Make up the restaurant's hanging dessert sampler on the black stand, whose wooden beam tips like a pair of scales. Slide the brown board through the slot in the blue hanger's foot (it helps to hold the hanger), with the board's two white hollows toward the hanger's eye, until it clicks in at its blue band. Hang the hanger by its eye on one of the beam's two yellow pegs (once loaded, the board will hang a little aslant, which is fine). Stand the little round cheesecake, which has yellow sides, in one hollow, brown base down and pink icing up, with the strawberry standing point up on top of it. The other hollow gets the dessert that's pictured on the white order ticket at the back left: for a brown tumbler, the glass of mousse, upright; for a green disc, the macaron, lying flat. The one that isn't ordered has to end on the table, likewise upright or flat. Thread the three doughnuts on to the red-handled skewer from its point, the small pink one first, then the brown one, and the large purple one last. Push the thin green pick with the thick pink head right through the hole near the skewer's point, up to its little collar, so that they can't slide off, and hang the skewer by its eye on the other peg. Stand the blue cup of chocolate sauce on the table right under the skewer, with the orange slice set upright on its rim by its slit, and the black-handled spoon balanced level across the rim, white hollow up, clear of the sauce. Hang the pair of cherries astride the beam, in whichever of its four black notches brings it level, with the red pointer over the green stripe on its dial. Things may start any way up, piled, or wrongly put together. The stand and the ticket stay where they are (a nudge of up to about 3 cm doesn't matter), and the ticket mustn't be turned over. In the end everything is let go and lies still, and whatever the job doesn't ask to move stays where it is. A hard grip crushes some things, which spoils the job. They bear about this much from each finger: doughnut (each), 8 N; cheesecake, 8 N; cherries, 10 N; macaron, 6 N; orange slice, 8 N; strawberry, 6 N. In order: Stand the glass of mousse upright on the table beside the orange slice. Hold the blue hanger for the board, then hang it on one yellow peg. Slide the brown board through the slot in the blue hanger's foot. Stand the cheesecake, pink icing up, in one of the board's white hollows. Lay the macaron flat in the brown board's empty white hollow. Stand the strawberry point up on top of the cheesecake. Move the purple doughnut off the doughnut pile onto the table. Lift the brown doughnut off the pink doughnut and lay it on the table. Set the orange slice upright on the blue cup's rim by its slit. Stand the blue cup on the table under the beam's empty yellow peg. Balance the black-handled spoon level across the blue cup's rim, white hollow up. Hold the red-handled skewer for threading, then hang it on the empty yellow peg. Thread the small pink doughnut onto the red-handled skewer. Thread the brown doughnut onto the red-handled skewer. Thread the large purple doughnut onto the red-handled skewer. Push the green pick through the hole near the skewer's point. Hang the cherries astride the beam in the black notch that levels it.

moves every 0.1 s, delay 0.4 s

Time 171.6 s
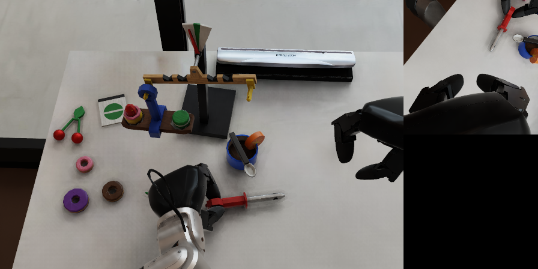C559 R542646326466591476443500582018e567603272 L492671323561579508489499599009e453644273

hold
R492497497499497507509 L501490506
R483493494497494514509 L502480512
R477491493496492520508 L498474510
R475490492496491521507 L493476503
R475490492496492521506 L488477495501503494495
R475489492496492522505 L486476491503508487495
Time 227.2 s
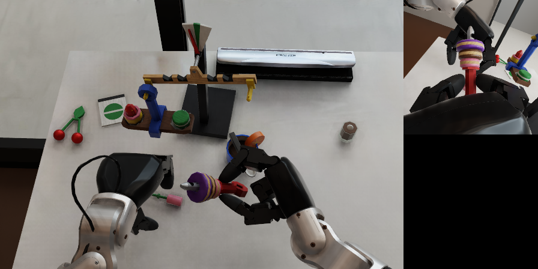C559 R496651321404527507498469595014e555632266 L472661320537592490531498595050e431640268

L498500501
L497500502
L498500501
hold
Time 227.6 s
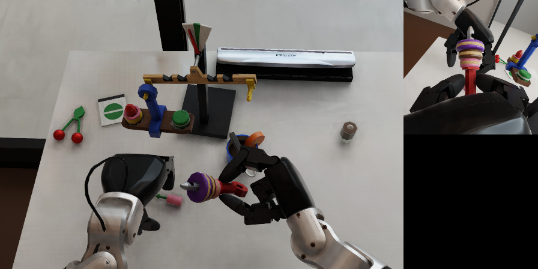C559 R496651321404527507498469595014e555632266 L472663320534593489528501596050e433641270

hold
hold
hold
L506500508501499500495
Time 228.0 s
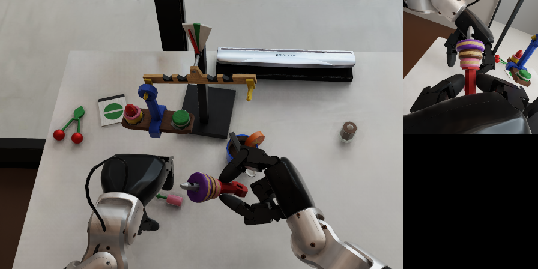C559 R496651321404527507498469595014e555632266 L472663320533594490528501596050e433641270

L512499516501499500495
L509500513500499500495
L505508507499500501495
L506513504499501500495
L506516502499501499495
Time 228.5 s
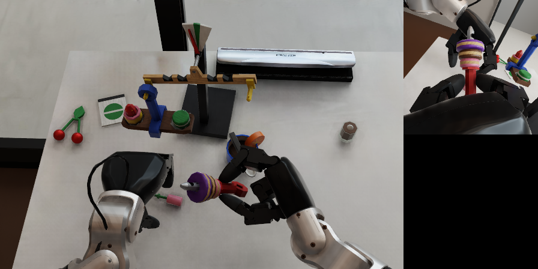C559 R496651321404527507498469595014e555632266 L473662322533594491527500596050e434641271

L505514500499501499495
L503513499499501499495
L504511499499501499495
L504510498499501499495
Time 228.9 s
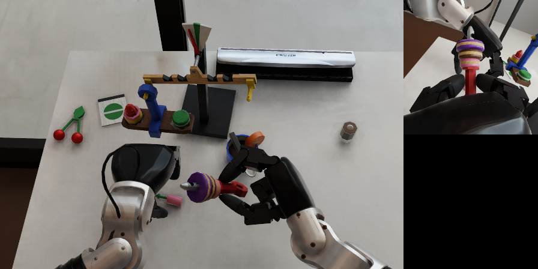C559 R496651321404527507498469595014e555632266 L475665325532594492526500597047e437641273

L503509498499500499495
L504510498499501499495
L504508498499501499495
L503505498499501499495
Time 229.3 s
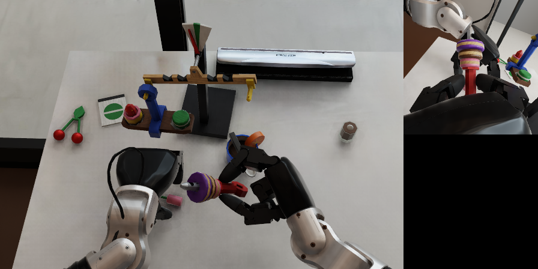C559 R496651321404527507498469595014e555632266 L475669326532594491526500596042e438642272

L503502497499501499495
L503502497499501499495
L503502497499501499495
L504502498499501499495
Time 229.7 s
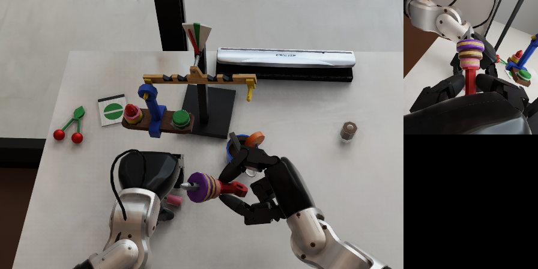C559 R496651321404527507498469595014e555632266 L476671326532594492526500597038e439642272

L503501498499501499495
L502501498
L502501498
hold
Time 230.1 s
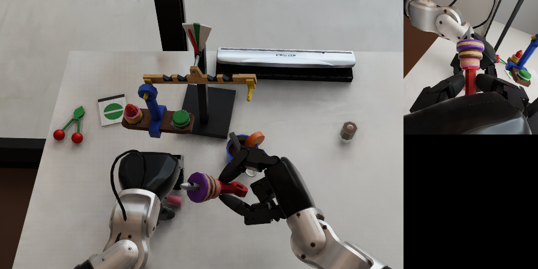C559 R496651321404527507498469595014e555632266 L476672326532594492526500596033e439642272

hold
hold
L501501499500500500472
L501501499500500500472
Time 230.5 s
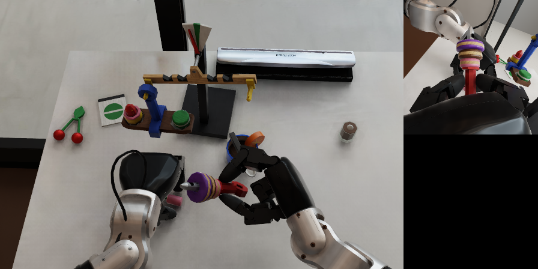C559 R496651321404527507498469595014e555632266 L476672325532594491527500596030e439643272

L499499501500500500483
L498498503501499500492
L498498502501499500492
L498499503501499500492
L499499502
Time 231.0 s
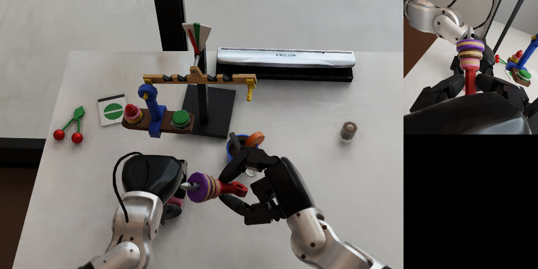C559 R496651321404527507498469595014e555632266 L477672324533594490528501596012e439643271

L499499502
hold
hold
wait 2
R501502500506502496491 L498488499
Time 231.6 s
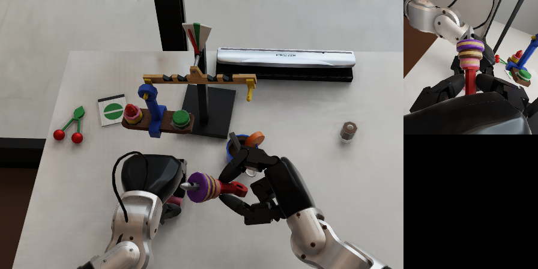C559 R496651321404527507498469595014e555632266 L477672325533594490527500596012e439643272

R502504500512505493491 L497476498
R502506499517506491491 L494467497497502496492
R501507498518506491491 L492466495493504491492
R502507498518506491491 L491467494488505486492
R502506498518506490491 L493467494486506484492
R501506498517506490491 L496469495486506483492
R501507498517505490491 L496471495486506483492
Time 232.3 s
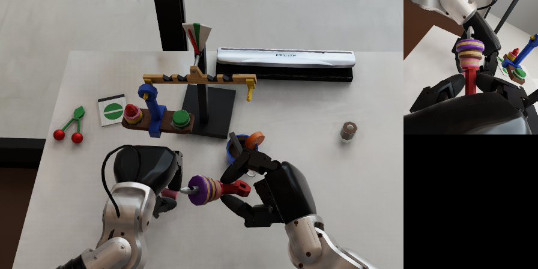C559 R497652321407532517501456590014e554633265 L475664325535593488528502596012e436641273

R502508498517506490491 L498475495486506483492
R502508497518506490491 L499477496487507483492
R501507497518506490491 L502481496486506483492
R501508497517506490491 L503483496486506483492
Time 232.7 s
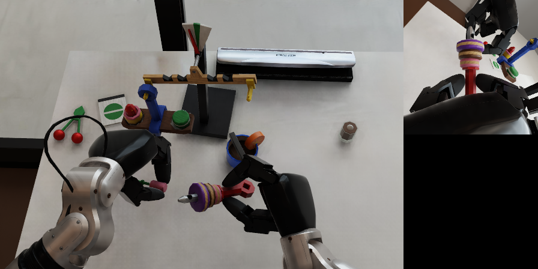C559 R498654321414538533501435576014e553635263 L472652323552580470536512593012e430637276

R501506497511504493491 L504484496486506483492
R500505497504501496491 L504484496486506483492
R499503498 L504484496486506483492
R499503498 L505484496486507483492
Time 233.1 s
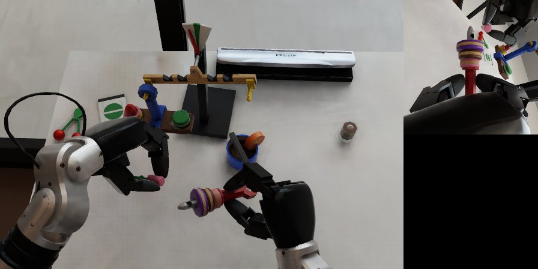C559 R499655321420538546498422562014e551636262 L472646322562565456544518588012e430635278

R499502498 L506485495486507483492
R499502498 L507487495486507483492
R499502499 L509490494486506483492
L510491494486506483492
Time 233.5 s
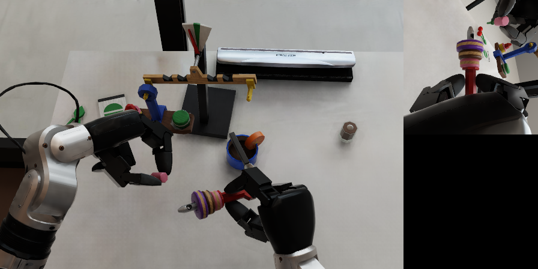C559 R499656320423539551496418557014e550637262 L474641321570544443553522582012e431634280

L511494493486507483492
L512495493486507483492
L512497493488507484492
L510497494490506486492
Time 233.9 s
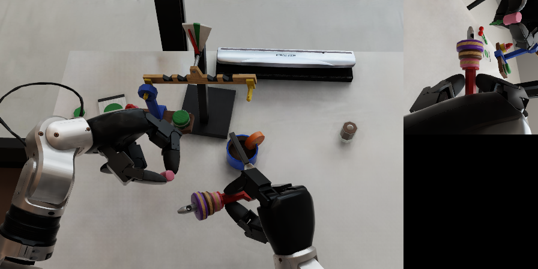C559 R499657320423539551496418557014e550637262 L477637320572519433563524574012e434635282

L508497494492505488492
L505498496494503492492
L505498496495503493492
L506498495494504492492
